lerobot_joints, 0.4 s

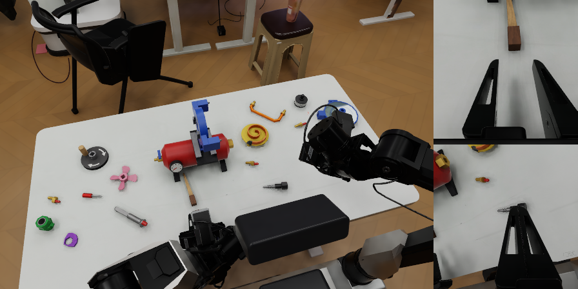R joints 39 83 -75 52 -24 60, 252 -222 208, 64 -4 -77, -37 -89 -27, 0. L joints -70 111 -35 -17 58 -51, 235 84 45, 91 1 -42, 0 -100 -4, 31. Camera -51 109 805, 55 -16 -82, -27 -96 0
{"right_j1.pos": 38.9, "right_j2.pos": 83.4, "right_j3.pos": -75.2, "right_j4.pos": 52.0, "right_j5.pos": -24.0, "right_j6.pos": 59.6, "right_grip.pos": 0, "left_j1.pos": -69.6, "left_j2.pos": 110.6, "left_j3.pos": -35.2, "left_j4.pos": -16.9, "left_j5.pos": 57.5, "left_j6.pos": -51.4, "left_grip.pos": 33}

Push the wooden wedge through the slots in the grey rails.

{"right_j1.pos": 37.6, "right_j2.pos": 81.5, "right_j3.pos": -75.9, "right_j4.pos": 55.3, "right_j5.pos": -26.5, "right_j6.pos": 59.6, "right_grip.pos": 0, "left_j1.pos": -68.9, "left_j2.pos": 114.6, "left_j3.pos": -33.4, "left_j4.pos": -25.1, "left_j5.pos": 59.5, "left_j6.pos": -53.6, "left_grip.pos": 33}
